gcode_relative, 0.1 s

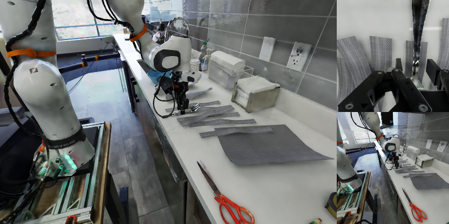R 475 136 26, 0 0 -100, -7 100 0, 42. Camera 275 -537 475, 16 82 -55, 97 -22 -4

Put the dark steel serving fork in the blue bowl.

G91 G1 X0.0 Y0.0 Z0.0 A0.0 B0.0 C0.0 S42.2
